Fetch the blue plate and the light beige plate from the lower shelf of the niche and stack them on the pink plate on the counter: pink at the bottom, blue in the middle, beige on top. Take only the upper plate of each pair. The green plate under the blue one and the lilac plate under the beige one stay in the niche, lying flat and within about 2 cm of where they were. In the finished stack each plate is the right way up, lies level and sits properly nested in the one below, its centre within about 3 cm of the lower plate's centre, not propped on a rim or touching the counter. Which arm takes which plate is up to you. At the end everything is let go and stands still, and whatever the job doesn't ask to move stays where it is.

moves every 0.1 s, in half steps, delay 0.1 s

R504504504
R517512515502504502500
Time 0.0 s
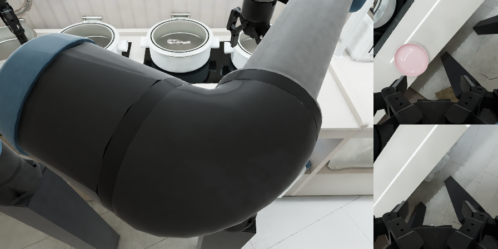C553 R539611389498600500566501425085 L376609406500600498566498425085

R538528531502508504500
R563546545504512506500
R584566557504514506500
R606582560506516506500
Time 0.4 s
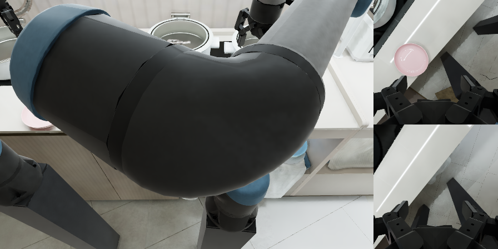C553 R549617397496600503562504421085 L376609406500600498566498425085

R624600560505520508500
R641616551507522511500
R655632540509526511500
R665646523511528511500
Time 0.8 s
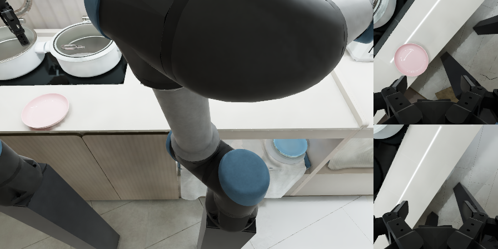C553 R574636407492599508550511414085 L376609406500600498566498425085

R670656503511530509500
R670666481513530509500
R664672460513530507500
R653678440515530507500
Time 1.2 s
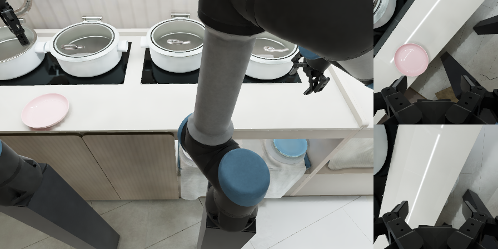C553 R605664406490598519532521408085 L376609406500600498566498425085

R637676420515530507500
R618672405518532505500
R596666395516532503500
R575656391516530501500
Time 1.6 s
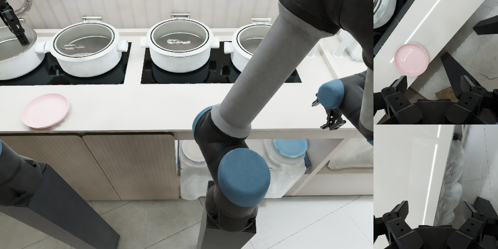C553 R629694390493595531513532406085 L376609406500600498566498425085

R555644390514528501500
R536630392516526501500
R522618399514526501500
R509602410512522499500
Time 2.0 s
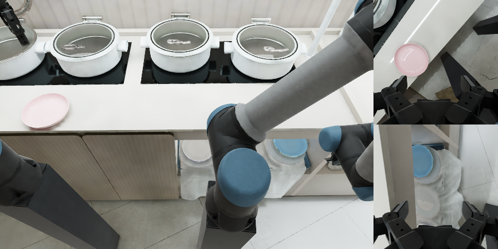C553 R638718371500591540498540409085 L376609406500600498566498425085

R500584424510520499500
R493568437508518499500
R488554451508514499500
R487540465506510498500
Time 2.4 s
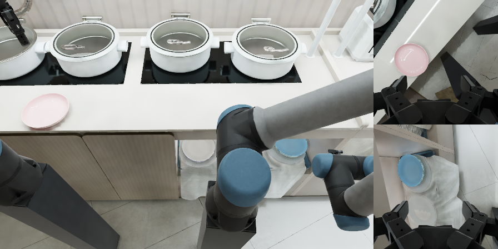C553 R639731359507589545488545412085 L376609406500600498566498425085

R488524479504506500500
R491512491
R492504497
R494502500
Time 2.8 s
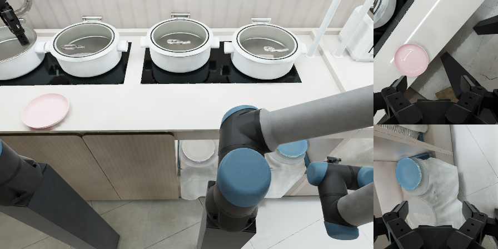C553 R639734356508588546486547413085 L376609406500600498566498425085

R494502502
R494502502
R494502502
R494502500
R494502500
R496500500
R496500502
R496500502
R496500502
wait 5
R506508504
R523530520
R545564546500502500500
R562598575500504498500
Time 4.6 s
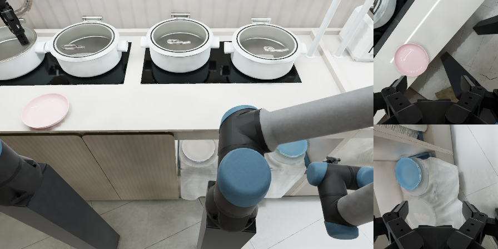C553 R641739359508588546485547413085 L376609406500600498566498425085

R566626601502506498500
R559648623502506498500
R541662642504506498500
R518668652504506498500
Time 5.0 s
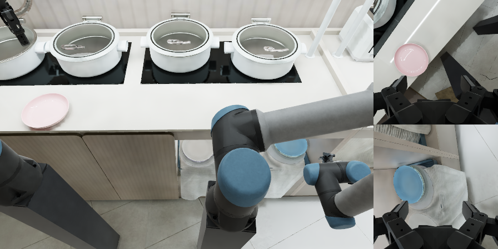C553 R652764380510588547483548414085 L376609406500600498566498425085

R495664650506506498500
R473654636508506501500
R461632617508506501500
R461602589506504500500
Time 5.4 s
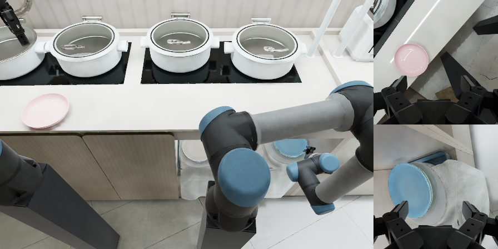C553 R650788403512586550480552417085 L376609406500600498566498425085

R472562556
R486530523
R498508504
hold
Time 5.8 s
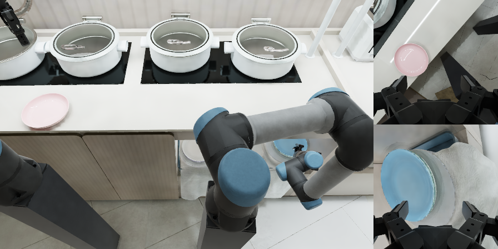C553 R645799413513585552479553418085 L376609406500600498566498425085

hold
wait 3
R504508506500500500460
R505514514498500500460
R503514512498500500460
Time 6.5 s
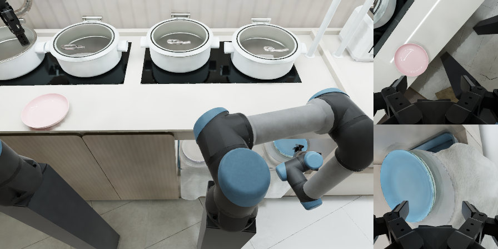C553 R646800413513585551479553418069 L376609406500600498566498425085

R501514512498500500460
R501514512498500500464
R503514514498500500474
R501512512498500502488
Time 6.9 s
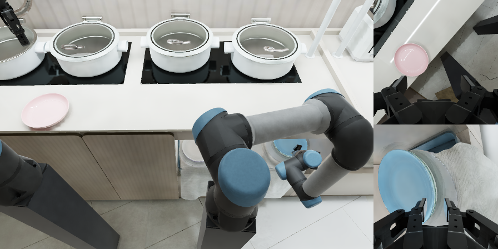C553 R647802416514585550479552417018 L376609406500600498566498425085

R501512510
R501512512
R499510510
R499510508
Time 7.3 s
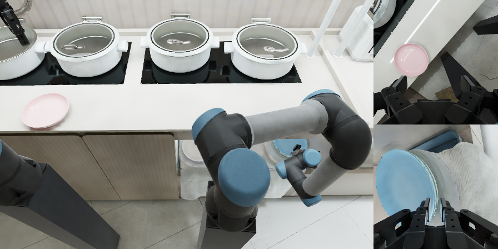C553 R647804417513586550479552417017 L376609406500600498566498425085

R500512506
R500512506
R498510506
R498506506
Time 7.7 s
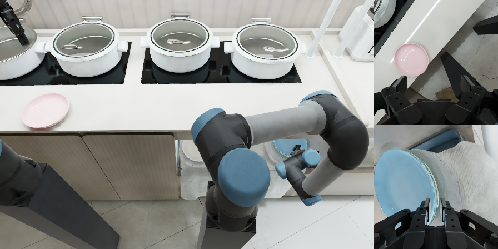C553 R648806418513586550479552417017 L376609406500600498566498425085

R498506506
R498506506
R498508504
R498506504
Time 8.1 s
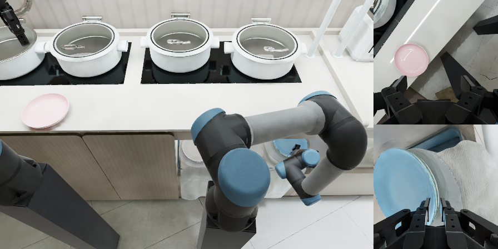C553 R648807419513586550479552417017 L376609406500600498566498425085

R498506502
R498504504
R498506504
R500506504
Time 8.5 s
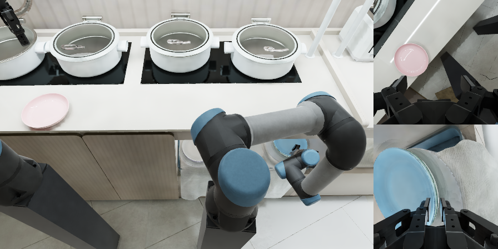C553 R648808419513586550479552417017 L376609406500600498566498425085

R498506504
R498504504
R498504504498500500493
R500504504498500500493
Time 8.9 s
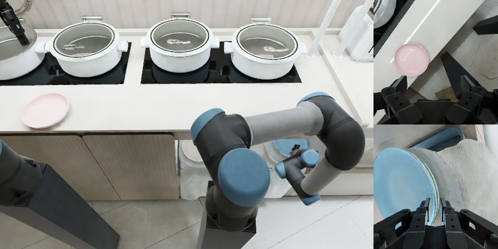C553 R648808420513586550479552417017 L376609406500600498566498425085

R498504504498500500494
R498504504
R498506506
R498504504
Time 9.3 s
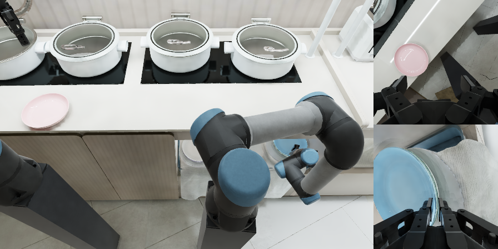C553 R648809420514586549479551416010 L376609406500600498566498425085

R498502504
hold
hold
hold
R498500500500500500490
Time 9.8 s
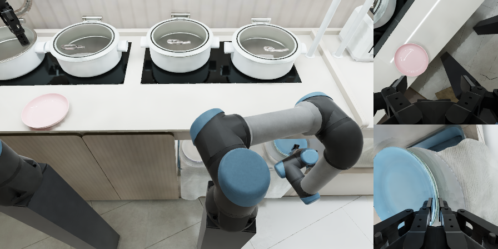C553 R648809421513586549479551416010 L376609406500600498566498425085

R498500500500500500490
R500500500500500500490
hold
hold
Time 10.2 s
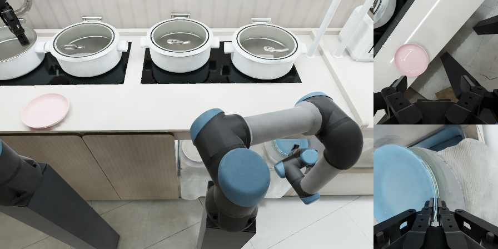C553 R648809421513586549479551416005 L376609406500600498566498425085

hold
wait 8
R498482496
R497446486
R495428482
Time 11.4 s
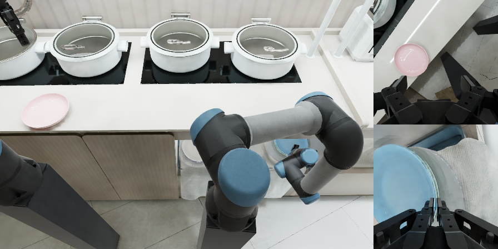C553 R647807420513586549479551416005 L376609406500600498566498425085

R501446488
R506478498
R508494503
R508494503
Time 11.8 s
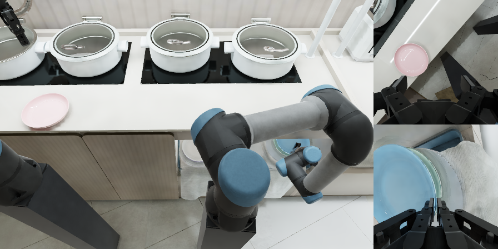C553 R647800418513586549479551416005 L376609406500600498566498425085

R506494502
R506494502
R506494502
R504496500
R504496500
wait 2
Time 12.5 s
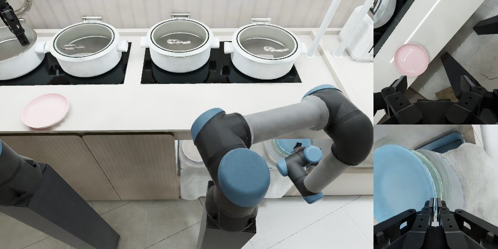C553 R647800418513586549479551416005 L376609406500600498566498425085

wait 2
R498500498
R495498488498496500496
R488494475494492500496
R481490458490486499496
R472488446486484501496
R465484433484478501496
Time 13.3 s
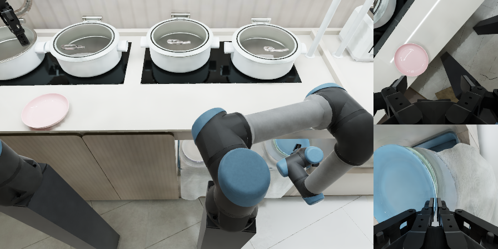C553 R645799413511588546484548413005 L376609406500600498566498425085

R454478424482474503496
R444470415482470503496
R433464409482468505496
R423456404483464507496
